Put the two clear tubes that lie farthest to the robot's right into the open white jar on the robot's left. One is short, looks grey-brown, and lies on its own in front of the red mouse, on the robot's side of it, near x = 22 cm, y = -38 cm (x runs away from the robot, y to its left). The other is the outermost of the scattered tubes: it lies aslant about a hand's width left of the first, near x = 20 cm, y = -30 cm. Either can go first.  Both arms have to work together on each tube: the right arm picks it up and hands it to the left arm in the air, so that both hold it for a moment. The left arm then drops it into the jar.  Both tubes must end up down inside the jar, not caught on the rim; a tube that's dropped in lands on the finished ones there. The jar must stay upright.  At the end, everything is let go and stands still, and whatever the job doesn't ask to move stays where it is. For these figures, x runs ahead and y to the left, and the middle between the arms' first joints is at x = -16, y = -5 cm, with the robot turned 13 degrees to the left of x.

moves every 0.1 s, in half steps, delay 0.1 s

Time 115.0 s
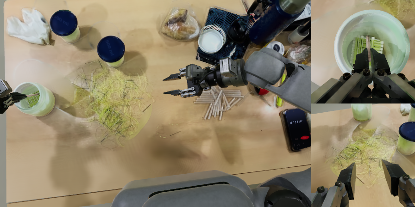C581 R508710298417556495494500600041e650656257 L390733293536589527560500420006e381658184

L504510498500502500514
L502502500500502500513
L500502498500500500511
hold
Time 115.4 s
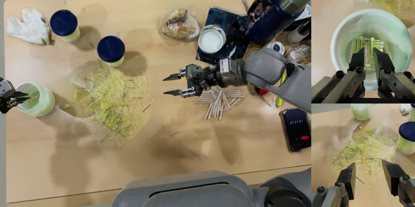C581 R508710298417556495494500600041e650656257 L390734293537589527559500419017e381658185

hold
hold
hold
L500488500
L498476498
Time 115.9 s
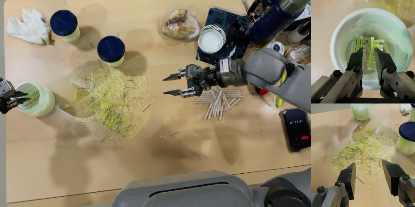C581 R508710298417556495494500600041e650656257 L390734292537589527559500419017e381658185

L496466500
L496468502
L494468502502498498500
L492468498504496496500
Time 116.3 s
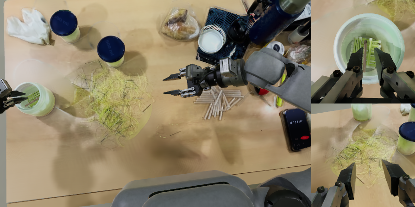C581 R508710298417556495494500600041e650656257 L390728292537589527559500419017e381658184

L490466498504496496500
L492466498504496496500
L494466500504496496500
L494476500
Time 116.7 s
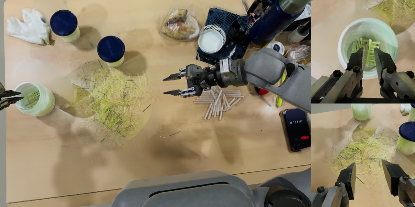C581 R508710298417556495494500600041e650656257 L389723291539587530561500421017e381658182

L494476500504498496539
L492472498504496494539
L488468495504494496530
L490466498504496496512e503510488
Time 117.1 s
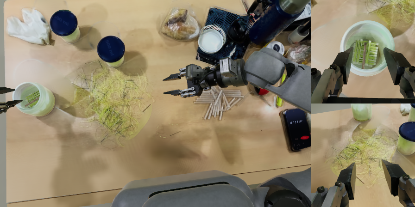C581 R508710298417556495494500600041e650656257 L388717290540585533563500423054e382658180

L492470498504496496500e502512490
L492484502
L496494500
hold
